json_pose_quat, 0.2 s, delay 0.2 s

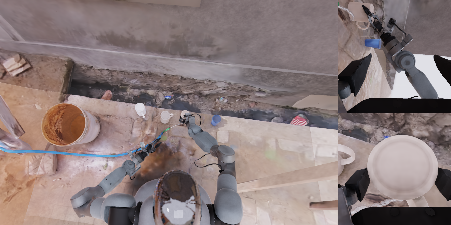R 703 -93 117, 71 19 -68, 25 -97 -2, 81. L 429 98 286, 68 -73 -6, 8 0 100, 91. Camera 75 22 1609, 40 1 -92, 3 -100 0
{"right": {"position": [0.703, -0.093, 0.117], "rotation": [0.058, -0.909, -0.111, -0.398], "gripper": 0.081}, "left": {"position": [0.429, 0.098, 0.286], "rotation": [0.646, 0.667, 0.288, 0.232], "gripper": 0.091}}

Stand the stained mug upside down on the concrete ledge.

{"right": {"position": [0.705, -0.091, 0.106], "rotation": [0.058, -0.908, -0.115, -0.399], "gripper": 0.045}, "left": {"gripper": 0.092}}
